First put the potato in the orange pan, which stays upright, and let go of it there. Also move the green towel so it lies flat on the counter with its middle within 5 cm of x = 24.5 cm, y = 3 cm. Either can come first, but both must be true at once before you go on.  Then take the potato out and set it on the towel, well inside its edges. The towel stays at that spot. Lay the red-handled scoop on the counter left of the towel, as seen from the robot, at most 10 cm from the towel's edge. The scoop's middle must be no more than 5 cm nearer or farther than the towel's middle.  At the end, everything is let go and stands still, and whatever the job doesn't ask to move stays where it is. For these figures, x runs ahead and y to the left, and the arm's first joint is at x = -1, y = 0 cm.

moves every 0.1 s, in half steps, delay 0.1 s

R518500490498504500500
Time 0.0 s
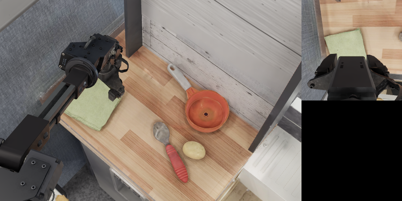C565 R482688344491599512428485568056

R537494480500510498500
R555494470497516497500
R563498460493518497500
R563498462495518497500
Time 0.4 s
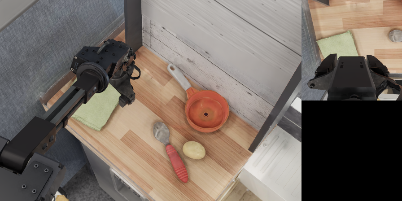C565 R488689340491599511433486573056

R565500459495518495500
R567500459493518495500
R567500459493518495500
R567502459493518495500
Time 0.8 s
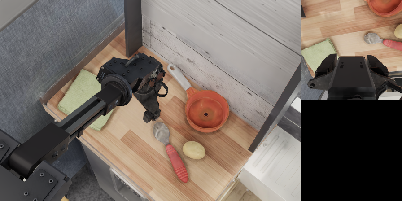C565 R500689333494599508442490581056

R569508458493518497500
R569508460495518495500
R565510461495518495500
R559514469495516495500
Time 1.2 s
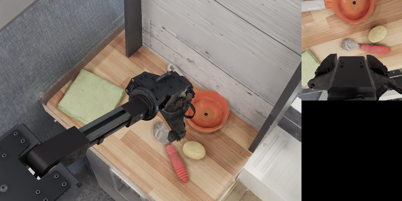C565 R511692324495600503451495587056

R552514474495512495500
R540510479497510497500
R532504485499508496500
R525506491499506494500
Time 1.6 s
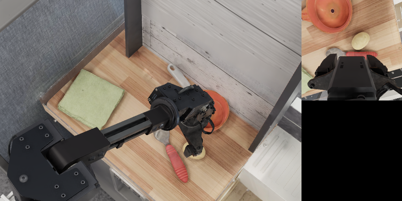C565 R519696319494600499458498591056

R519510494499506494500
R517510494499506496500
R517508494499506496500
R515508495499506494500
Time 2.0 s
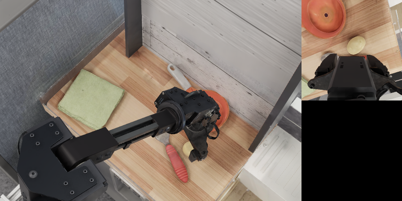C565 R521699318494600498460499591056

R516506497499504494500
R513508495499506496500
R511504495499506496500
R511498495499506496500
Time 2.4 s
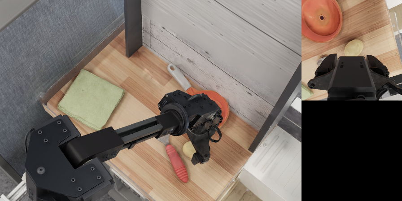C565 R522701318495600498460500592056

R508496498
R508494498
R510494500
R510494500
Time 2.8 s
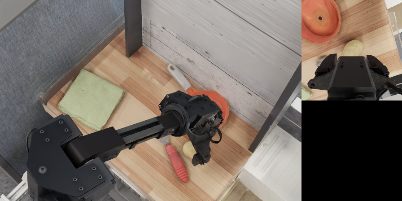C565 R522701317495600497461501592056

R506494501
R504496501
hold
R504498499
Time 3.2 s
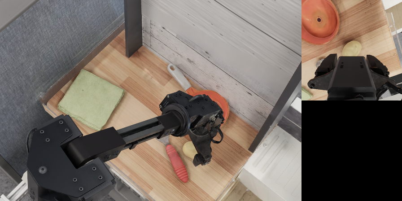C565 R523701317496600497462501593056

R500500500
hold
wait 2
R502514500
R504526499
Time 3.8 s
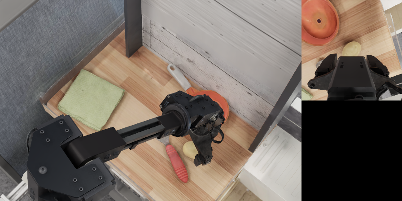C565 R524701317497600498462501593056

R501528496
R499528494
R497522497
R495522497
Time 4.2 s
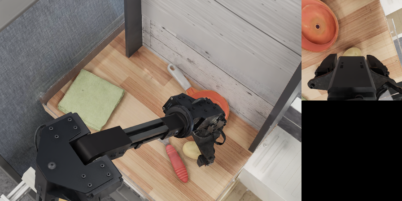C565 R525704318499600499463501593056

R495522495
R492518493
R493516495
R493520495
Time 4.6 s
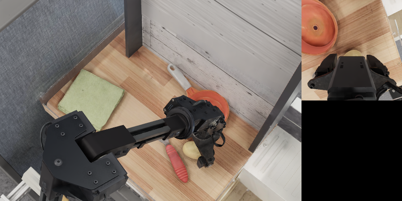C565 R525707318499600499463501593056

R493518495499498504462
R492510493499498504462
R493506495498500502476
R493506495498500502482
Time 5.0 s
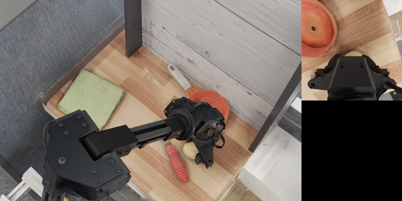C565 R525708318499600499463501593036

R493508495498498502483
R493506497498498502483
R493504497
R493504497
R495504497
R496504499
R496504499
hold
R498502498
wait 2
R498486498
R500470498
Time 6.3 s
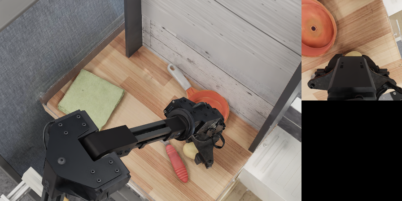C565 R525708318499600499463501593036

R503458503503486497490
R508452510507472492490
R512446518510466490490
R515446523510466492490
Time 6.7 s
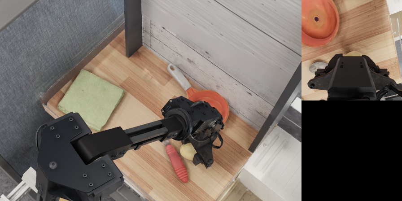C565 R524706317497600497454501589036

R517450529510468492490
R521450538512468489490
R520458545512468489490
R521464549512466489490
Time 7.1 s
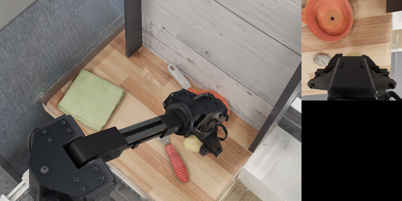C565 R526699320500600502433499574036

R519472551512466491490
R519478551510466492490
R517486550508466492490
R517490550508466492490
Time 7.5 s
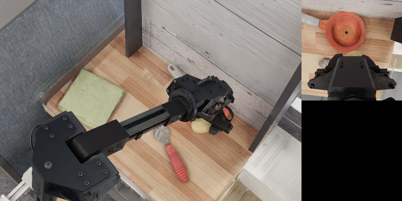C565 R529696328504600509417498555036

R512488534509480494490
R513492530507484494490
R515490533508478492490
R514492534509480494490
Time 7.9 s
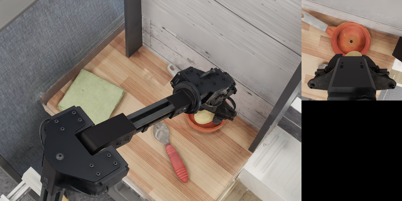C565 R531697333503599512409498541036

R510490527507486494490
R509492523507488494490
R509494523507486494490
R511496522507486494490
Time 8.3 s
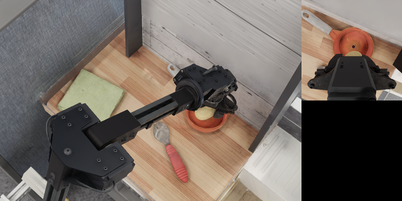C565 R531698336502599513405497532036

R511498522507486494490
R511496522508486492490
R510492518507492492490
R509486514505498495490
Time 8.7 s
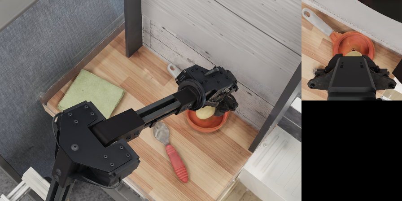C565 R531700338502599515403498524035

R507486515505498495490
R507484513505498495490
R509484512505498495490
R509484514505498495490
R506488509
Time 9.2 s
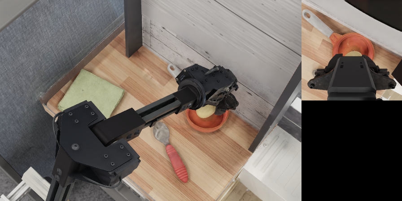C565 R532700339502599516403499523035

R503494505
R501496504
hold
hold
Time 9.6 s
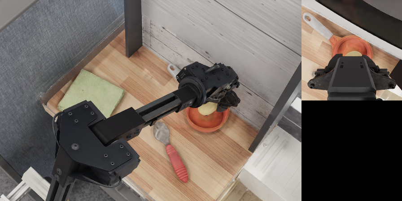C565 R532699339503598517403499523035

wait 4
R495516497
R492528493
R492532492
R490528492
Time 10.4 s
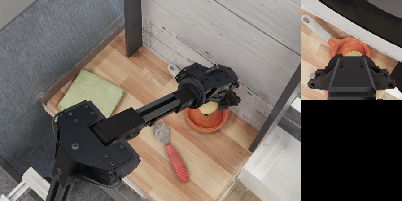C565 R533700340506598519403501523035

R494526493
R497522495
R495524495
R495526495
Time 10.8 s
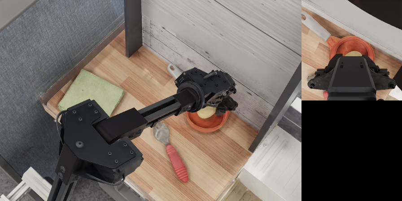C565 R532704340505598519403501523035

R495518495
R495518495
R497520497
R495516495498500502514
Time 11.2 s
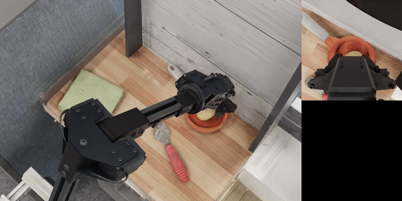C565 R532706340505598519403501523035

R494512493498500502509
R497508495498500500505
R497508495
R495508495
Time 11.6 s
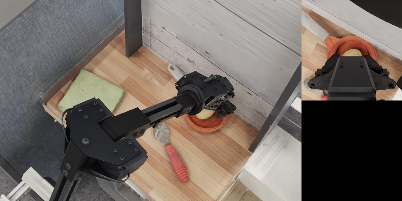C565 R532707340505598519403501522044

R497506495
R497504497
R497504497
hold
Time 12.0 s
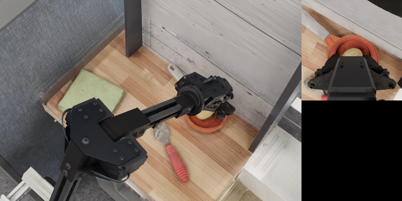C565 R532708339504598519403500522044

hold
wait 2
R500474502
R500450502
R502448500
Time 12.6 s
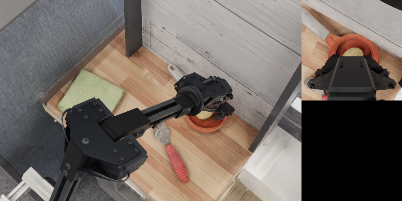C565 R531708339503598518402499522044

R505442503
R495448503502504498500
R486458503500506500500
R466466505496506501500
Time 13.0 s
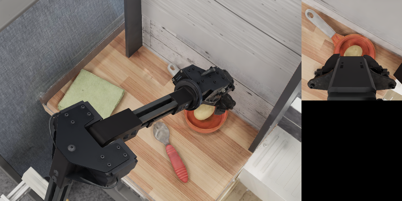C565 R530699339503598517403499523044

R452474506496508501500
R437478510496508501512
R428486507494510501512
R436488508494508501508
